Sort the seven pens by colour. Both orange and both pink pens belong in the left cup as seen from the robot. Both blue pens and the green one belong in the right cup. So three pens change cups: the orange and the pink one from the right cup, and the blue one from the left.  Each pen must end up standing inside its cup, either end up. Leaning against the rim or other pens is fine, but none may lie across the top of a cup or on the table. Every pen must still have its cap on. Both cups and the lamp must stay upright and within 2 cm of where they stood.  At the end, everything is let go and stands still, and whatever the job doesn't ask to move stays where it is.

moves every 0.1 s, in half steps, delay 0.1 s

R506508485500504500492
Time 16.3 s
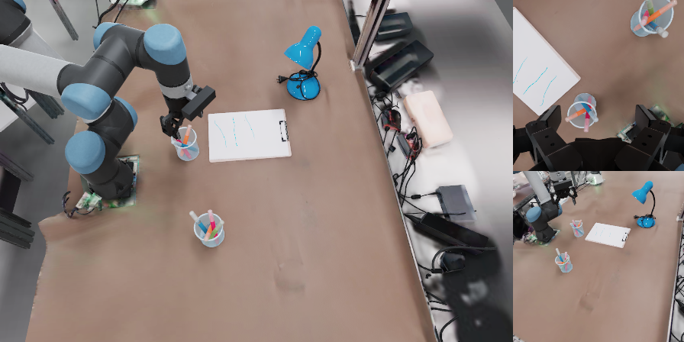C563 R452691382498600499443498418085

R510516471500506500492
R520536436499518502475
R528552415500526504482
R538570386499544506464
R541576376499552506479
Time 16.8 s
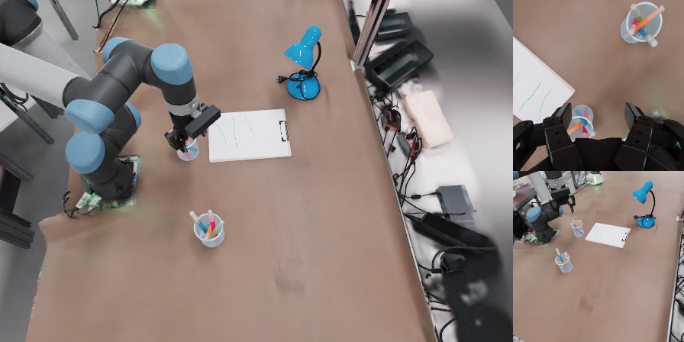C563 R457697371498600498434497425060

R540584369497558505471
R538588372497556505486
R531598398497546505490
R522606421497538505500
R511590456500522504500
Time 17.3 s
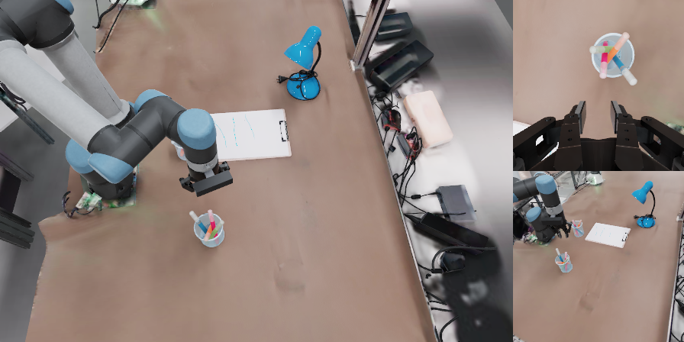C563 R466715344494600497410493457030

R503568474501512503500
R498536492
R495520497
R496506500
R495506501
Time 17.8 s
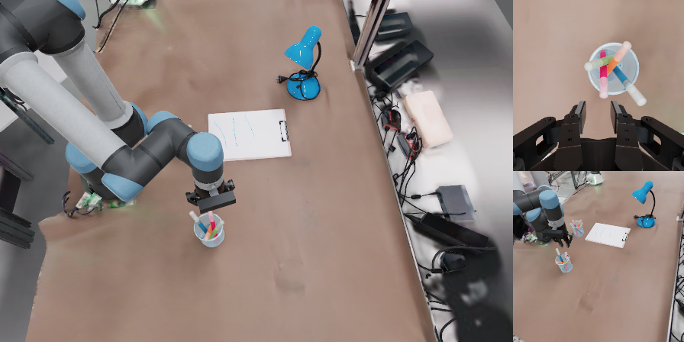C563 R468725340493600498407493463030

R495506501
R496506500
R496504500
hold
hold
hold
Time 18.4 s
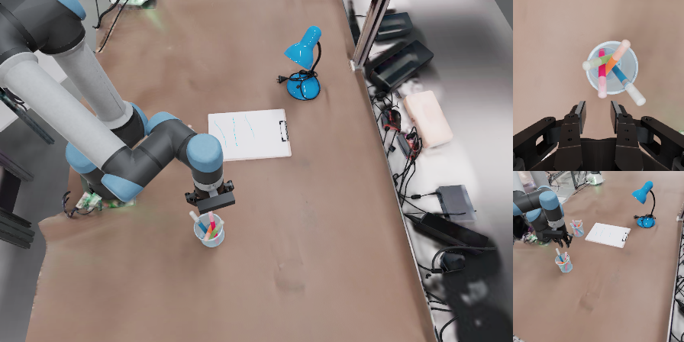C563 R467726340492600498407492464030

hold
R497510498
R496520495499500502500
R492544491496498502500
R488558489495498504500
R489562491495498504500
R494550494
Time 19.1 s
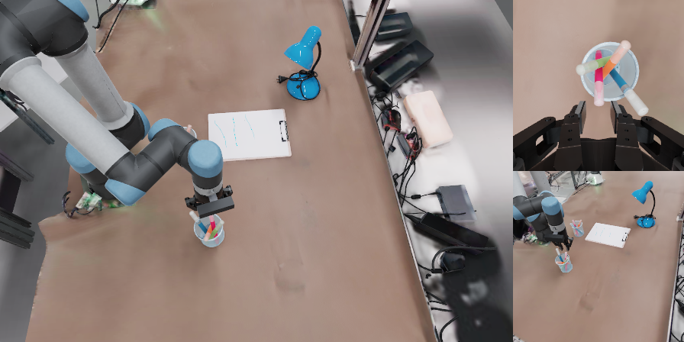C563 R465734338491599496408490463030

R498536496
R500528500
R500516500
R502508501
hold
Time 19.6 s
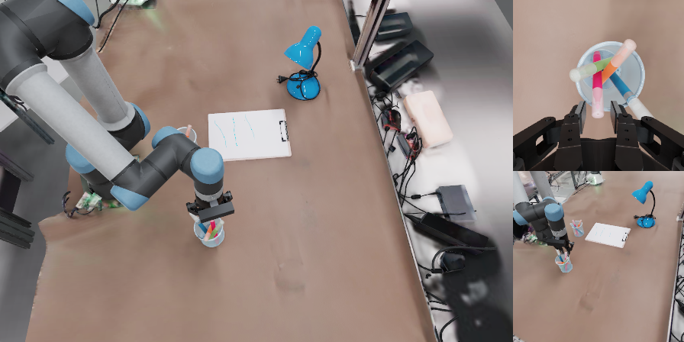C563 R465741338490599495408489463030

hold
R500500500500498500470
R502500501500498500470
R500486509500498500471
R497472517500500500485
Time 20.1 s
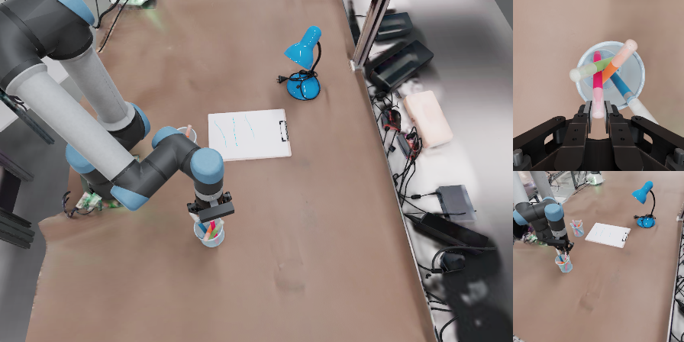C563 R465741338490599495408489463014

R495440534500500500486
R493418544500500500486
R491384564498496499490
R488366574498492499490
R488376574502446501490
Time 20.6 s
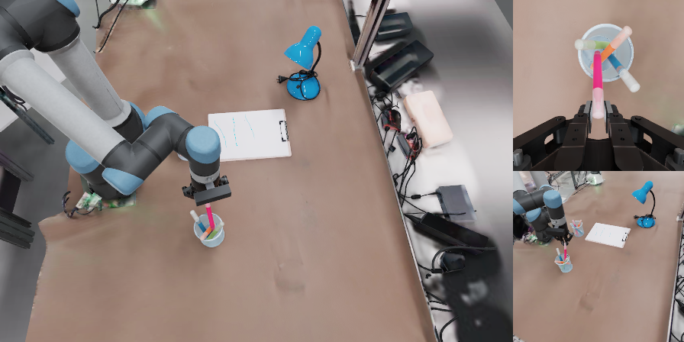C563 R462725347489599496408488462014

R488400562505402503490
R486432557508368507490
R484442556507366508490
R482458556507366511490
R480466555506366513490
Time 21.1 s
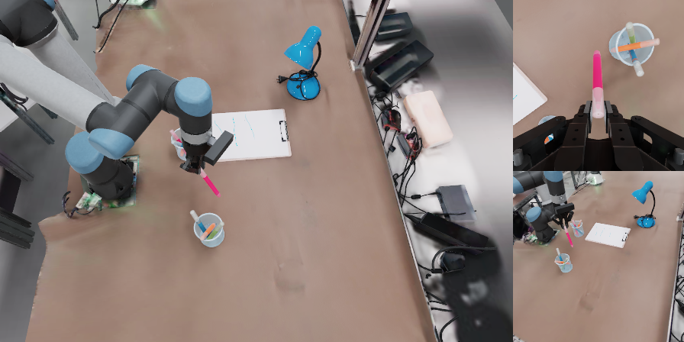C563 R459707360489599492463488408014

R477474556506366513490
R477474556506366513490
R477474556507368516490
R476476558506368517490
R473474563507368520490
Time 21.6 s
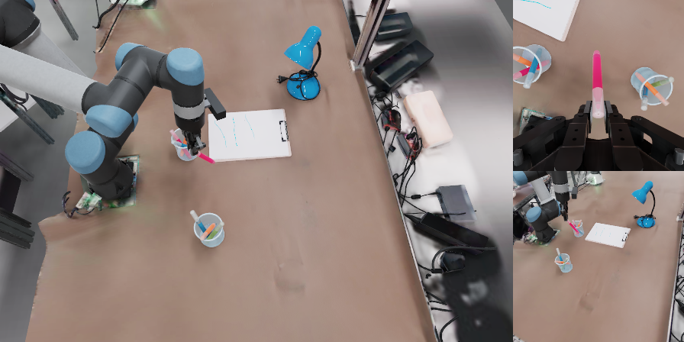C563 R454702372489598486561496421014

R471474567507366520490
R467488578505386519490
R464502583504404516490
R469520570502448508490
R478530550502476504490
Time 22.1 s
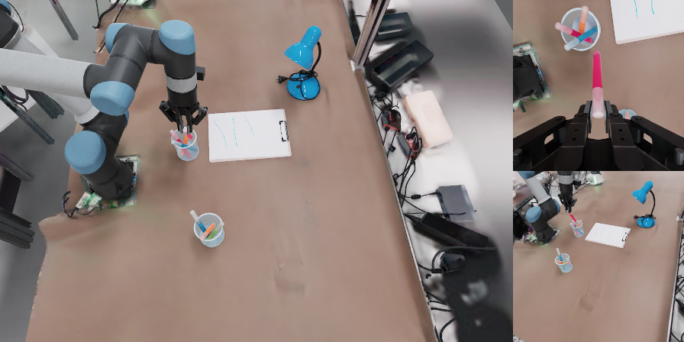C563 R447700388489598481599510497014

R489524524
R495510513
R498498503
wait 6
R501514498
R502528497498498499490
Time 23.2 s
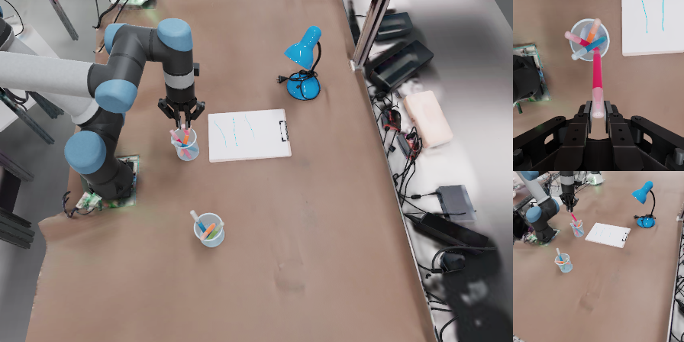C563 R445703392489598481599511503014

R504558498496498500490
R503576499494496499490
R497590514
R490590529
R487590539
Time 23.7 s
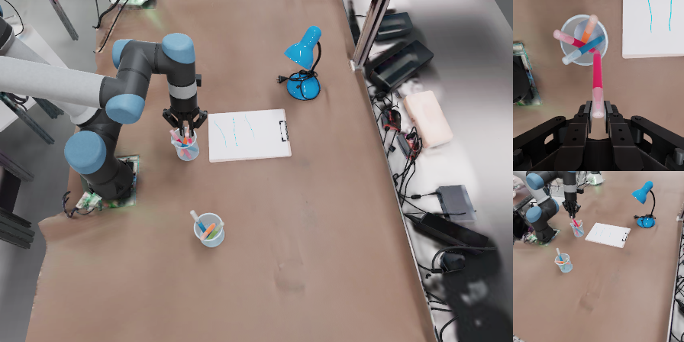C563 R445717393491597478599510504014

R487590539
R488578533
R489566528
R492546518
R494536515
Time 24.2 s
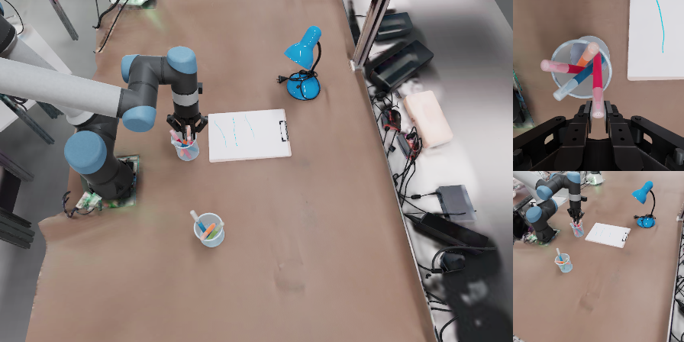C563 R443734401491597478599510505014

R498520508
R497512505
R498504499
R498504499
R498504499
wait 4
R500500500500502500514
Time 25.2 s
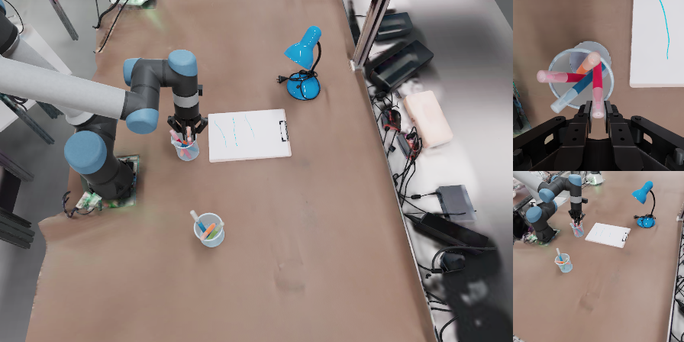C563 R442737402491597478599510505014

R500500500500502500514
R498488499501508498514
R494476499502514497507
R483468497507546488500
R473470494509572480500
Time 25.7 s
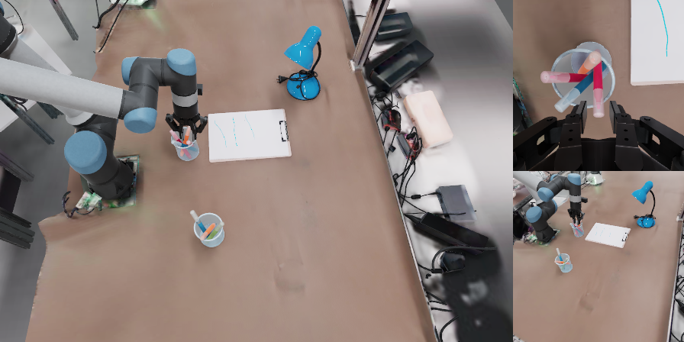C563 R441735402491597480600509498028

R466478492514602476500
R461484492516612477500
R461492492517612482500
R461494492517602487500
R468496491513574494500
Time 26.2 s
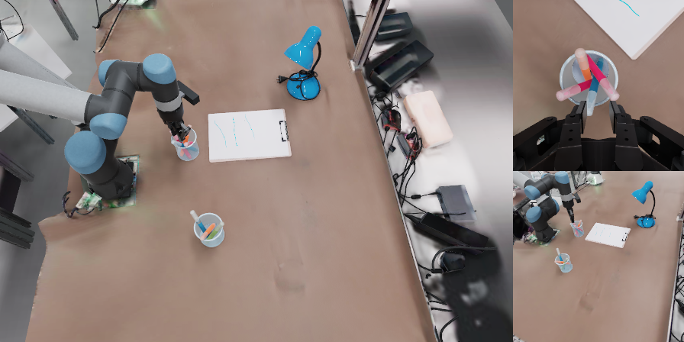C563 R433732401497600496571499429028

R472496493510552494500
R484498496504524498500
R492500498501512498500
hold
hold
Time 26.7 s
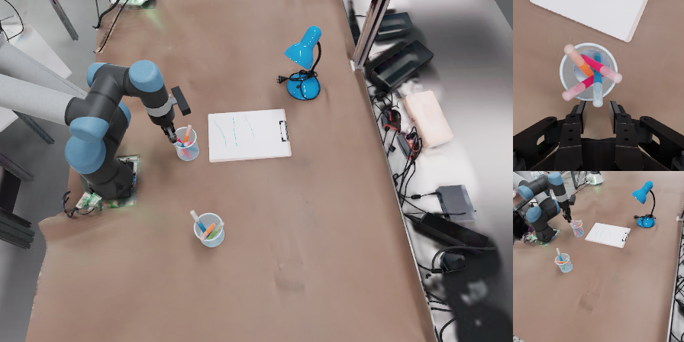C563 R429731400499600502546502411028

hold
hold
R500510500
R500524500
R499538502
R499544502
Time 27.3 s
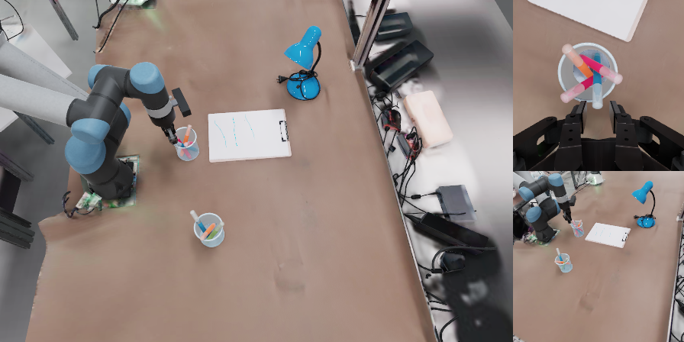C563 R429734400500600501546501411028

R499538502
R500530500
R500516500
R500508500
hold
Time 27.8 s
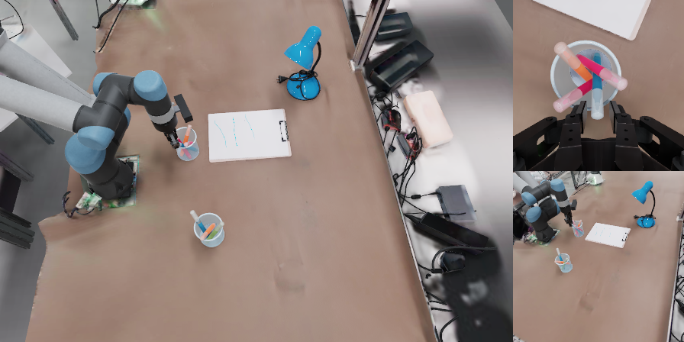C563 R429740400500600501546501411028

hold
R500500500502500501472
R500500500502500501472
R492488498502502501473
R488474493500502500486
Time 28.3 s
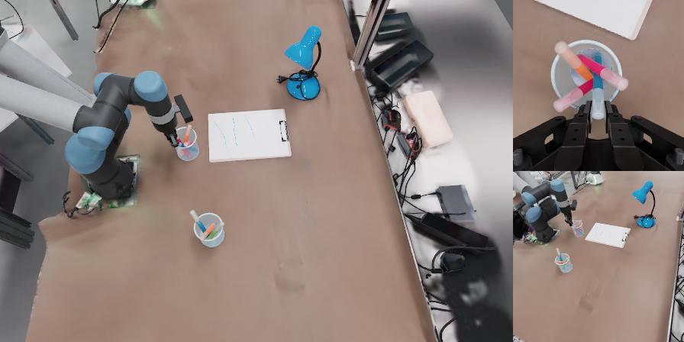C563 R429740400499600502546502411014

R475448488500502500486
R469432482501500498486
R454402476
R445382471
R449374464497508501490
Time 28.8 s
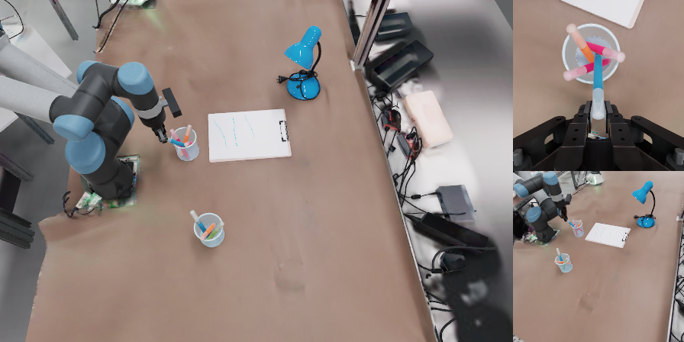C563 R421727397499600503546503411014

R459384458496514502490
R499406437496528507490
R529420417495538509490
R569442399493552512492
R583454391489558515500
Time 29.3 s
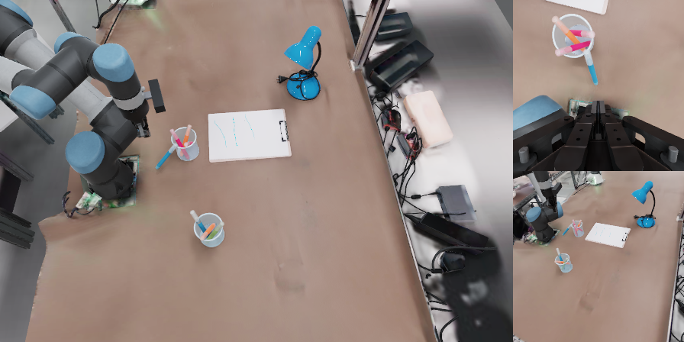C563 R419705384494600500529502404001

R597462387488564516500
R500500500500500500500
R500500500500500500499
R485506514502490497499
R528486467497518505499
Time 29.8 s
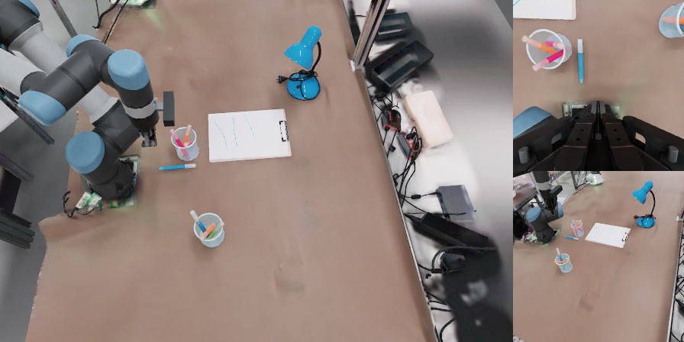C563 R427701374489599498510500401001

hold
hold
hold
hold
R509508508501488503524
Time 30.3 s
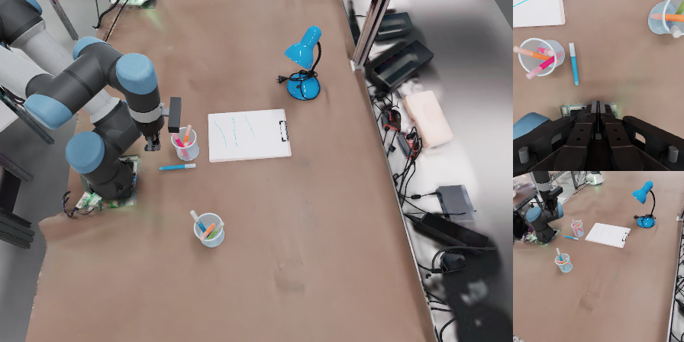C563 R428701372487599498506499400001

R517516514503476506524
R532532529511444518523
R537540537516422525511
R542546543524400530500
R541544542529396530500
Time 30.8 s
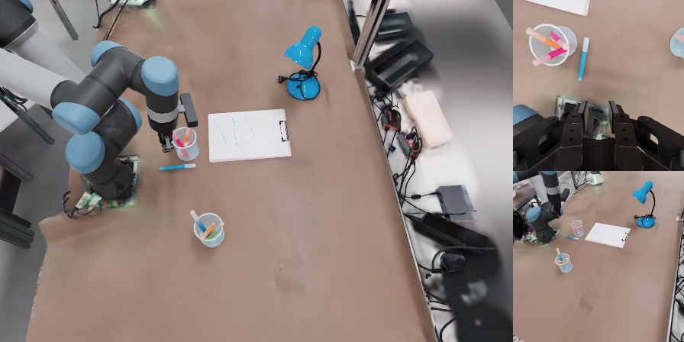C563 R434706377477597499541509409025

R540542539537394532500
R536540539541396533500
R535538536548398532500
R533538535553400532500
R529542530557402533500
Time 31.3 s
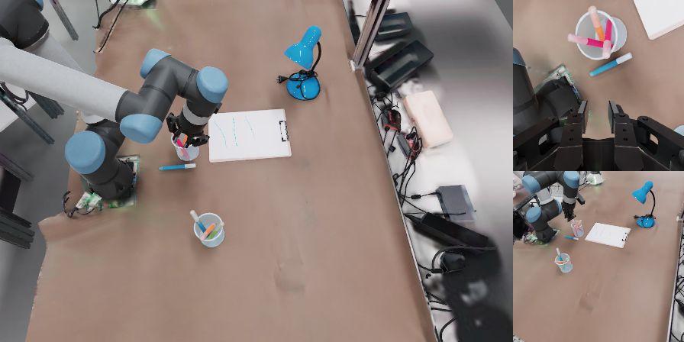C563 R442715385454589500585544473025

R522548526562404533500
R514554520567408531500
R512558516572412532500
R509562512576418532500
R507564511581420532500
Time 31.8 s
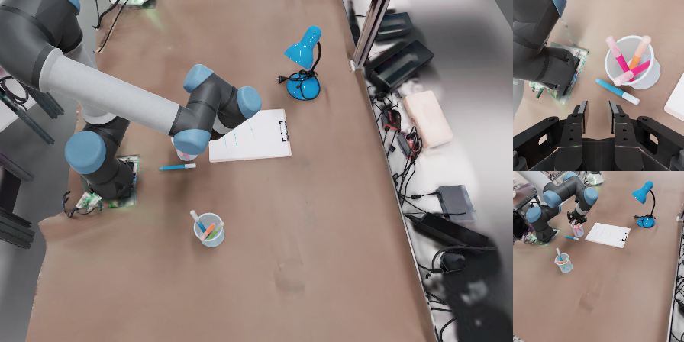C563 R446727390433574501561555558025

R506570510584426530500
R504576509586430531500
R503586506573444525500
R503594506562456521500
R502582504534478510500
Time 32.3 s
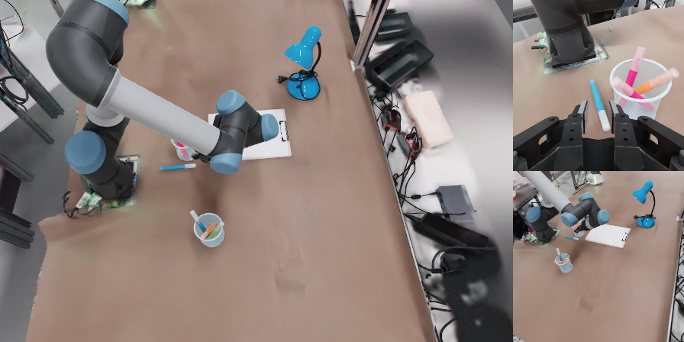C563 R447744391417556502509511599025

R501564503516490504500
R499532502
R498514503
R496502502
R496502502
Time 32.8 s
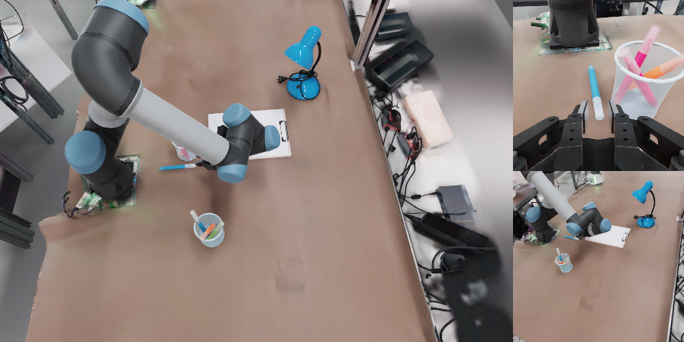C563 R448754391416554502502500600025

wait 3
R493510501
R486520501
R475534500
R469542498
R473540499
R481532496
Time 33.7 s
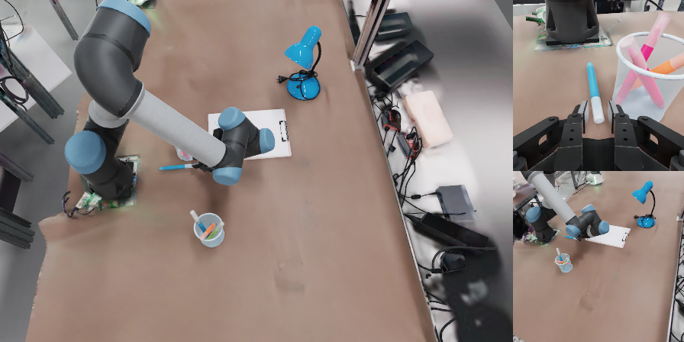C563 R443760392416554501502500600025

R489522496
R490520494
R493512496
R498506496
hold
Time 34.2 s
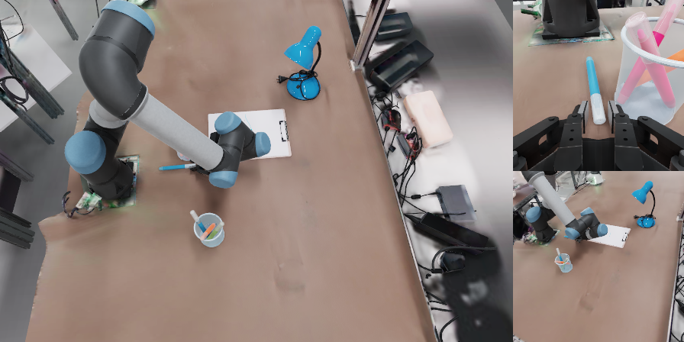C563 R441764392416554501501500600025

hold
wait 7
R500500500499500502475
R500500500499500502475
R505486496499500502476
R510472494500500500486
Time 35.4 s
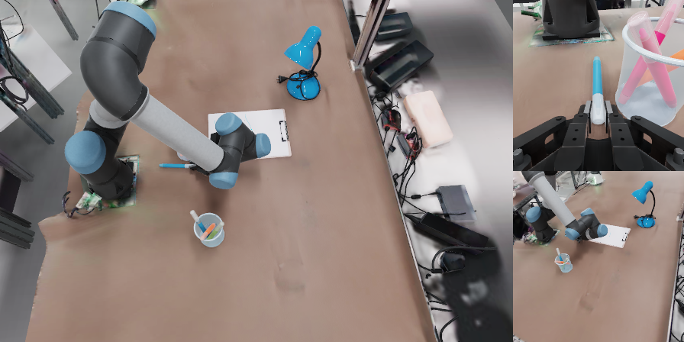C563 R441764391415553501502500600014

R520444486501500494486
R527426481502498488486
R534402464502496469490
R539390451502494453490
R539388439503492437490
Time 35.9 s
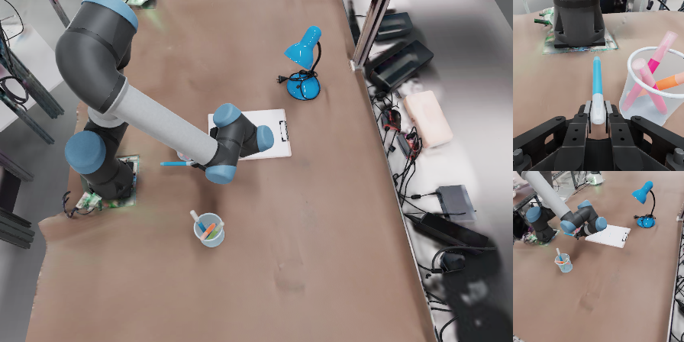C563 R445750387421561501500499600014

R537394436504492433490
R531404433503490430490
R531406430501490429490
R530410432498488430490
R529410433498488430490
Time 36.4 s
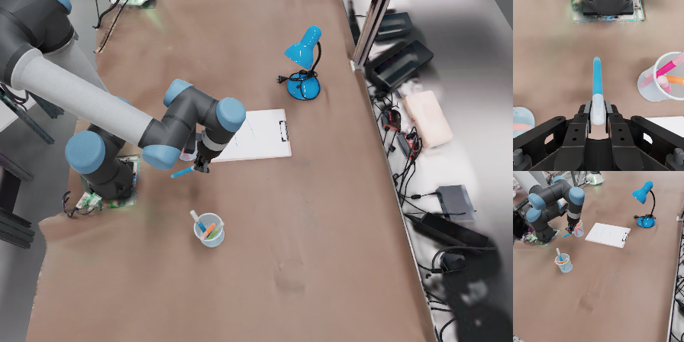C563 R453728372462593498492499600014

R529408433497488432490
R531404430497488432490
R532400424496490434490
R532396419495490435490
R531416417495492451490
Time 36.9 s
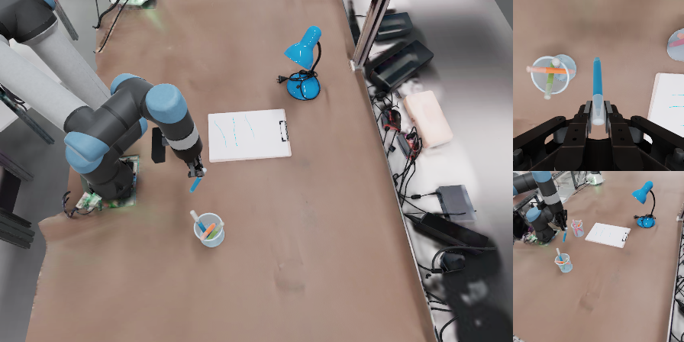C563 R461707355515599495484507599014

R532436415495494468490
R526480434497498485490
R520504449499500493490
R510514478
R504506489
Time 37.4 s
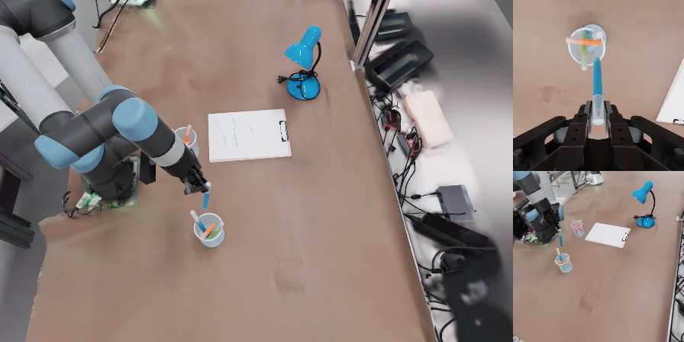C563 R466698340534594494483512598014

hold
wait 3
R502510501
R502522501
R503548502
R503566502501500503490
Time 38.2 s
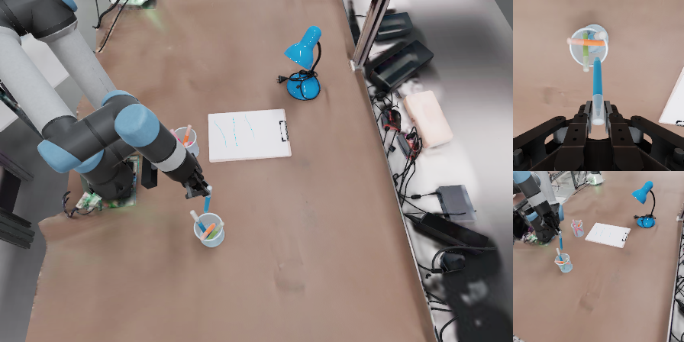C563 R467701339534594494484512598014

R500582500
R494584499
R487586495
R483586490
R482584487
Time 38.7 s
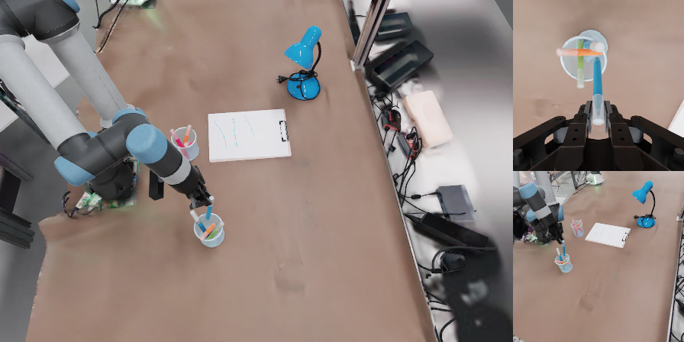C563 R466718338533594494483512598014

R482584487
R484568491
R486556492
R491538495
R491534495
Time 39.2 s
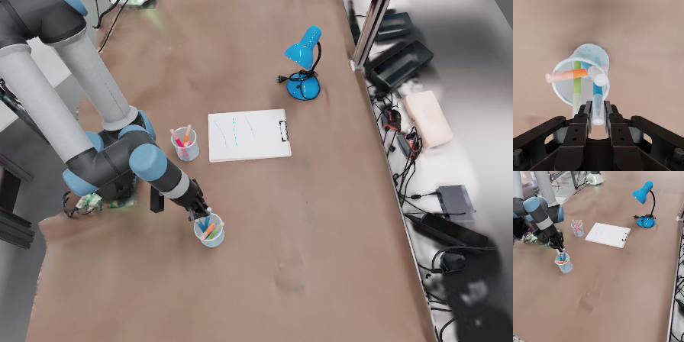C563 R462734336533594494483512598014

R495518497
R496510500
hold
hold
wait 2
R500500500500502500514
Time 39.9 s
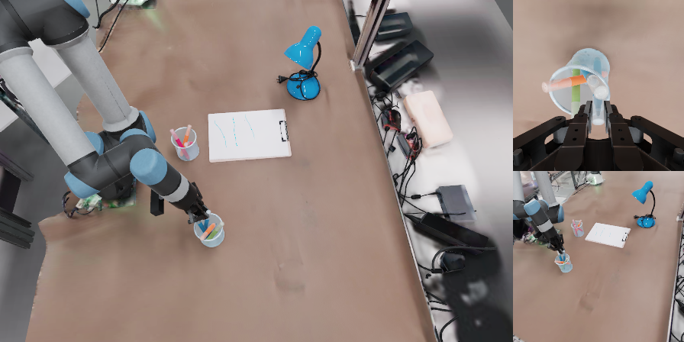C563 R462737335533594494483512598014

R500500500500502500514
R500490496503508502514
R500480491505514503507
R499476481515546506500
R499480474523574508500
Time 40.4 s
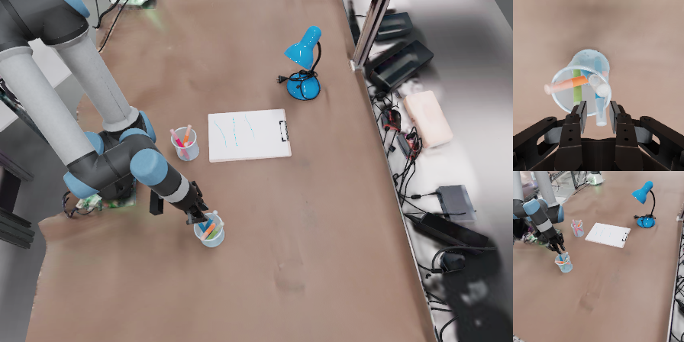C563 R461735334531595495490509599028

R500486468531604511500
R502490469532614513500
R503494470529622514500
R502494471525622517500
R502496471521622516500
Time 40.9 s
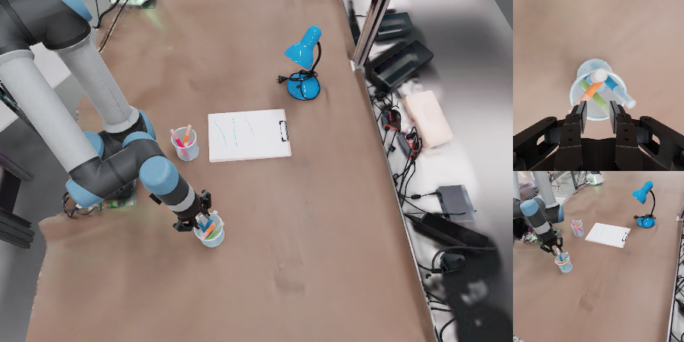C563 R461733327518598496566491574028

R502496471518622517500
R502500471512614516500
R503500470509606517500
R502500476505576512500
R505498480502554508500
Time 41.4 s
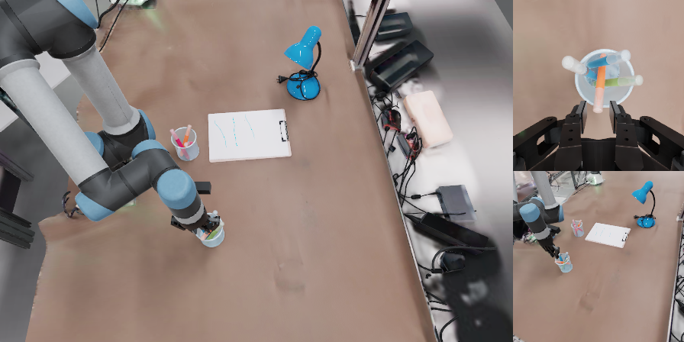C563 R461733320502600499600498493028

R503498490500522504500
R503498495499510502500
hold
R503498502
R503496502
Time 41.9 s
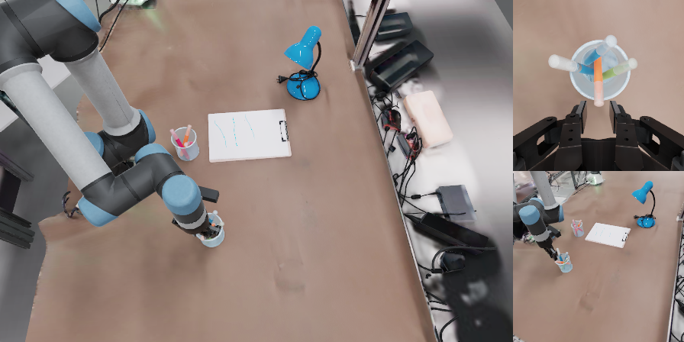C563 R461733318499600499597500476028

R503496502
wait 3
R501510498500498500500
R501522498503496499500
R501536498
R498542499503496499500
R497540498
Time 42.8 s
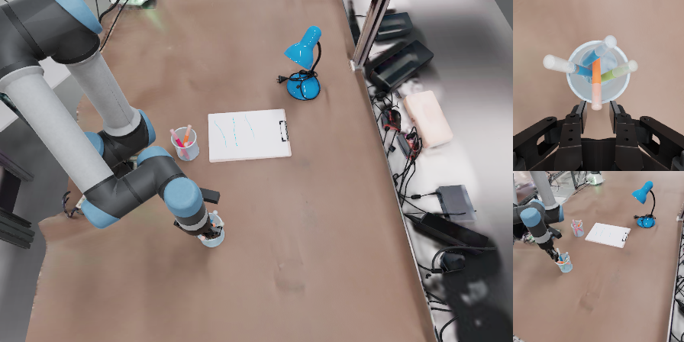C563 R461736318500600499598500479028

R497532498
R497520498
R497512498
R496506500
R496506500
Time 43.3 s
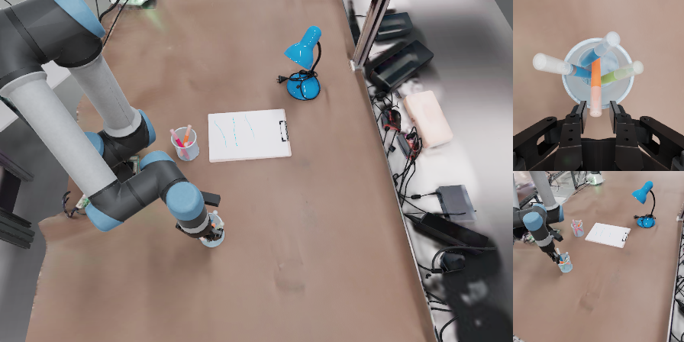C563 R461741318500600500598500480028

R496506500
R498504499
hold
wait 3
R498500499500500500472
R500498500500500500472
